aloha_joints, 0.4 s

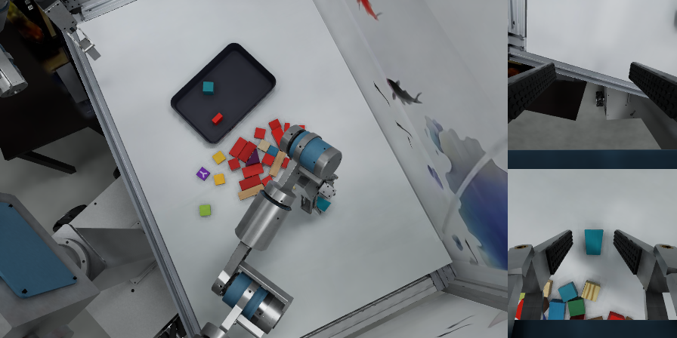R joints 156 -96 -101 -43 -17 109 87, 568 -341 68, 4 -41 -91, -99 -12 0, 57. L joints -123 -80 110 -116 -33 141 -36, 411 390 159, -1 -1 -100, -5 -100 1, 92. Camera 379 -265 1096, 11 12 -99, 70 -71 0
[-2.141, -1.389, 1.922, -2.033, -0.577, 2.458, -0.632, 0.99, 2.726, -1.668, -1.762, -0.749, -0.302, 1.909, 1.515, 0.61]

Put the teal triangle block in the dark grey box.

[-2.149, -1.390, 1.922, -2.026, -0.578, 2.458, -0.632, 0.99, 2.702, -1.667, -1.763, -0.715, -0.297, 1.855, 1.529, 0.62]
